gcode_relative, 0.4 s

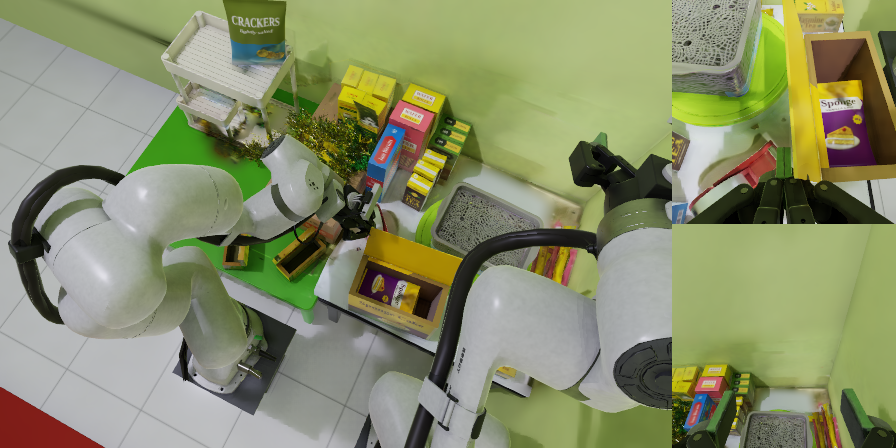R 370 -290 741, 91 0 -42, 0 -100 0, 91. L 342 9 204, 3 -72 -69, -100 -5 1, 0. Camera -68 -78 1239, 35 17 -92, 43 -90 0

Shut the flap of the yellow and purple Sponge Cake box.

T2 G91 G1 X-42.5 Y-5.3 Z18.7 A8.2 B0.6 C-0.1 S0.4
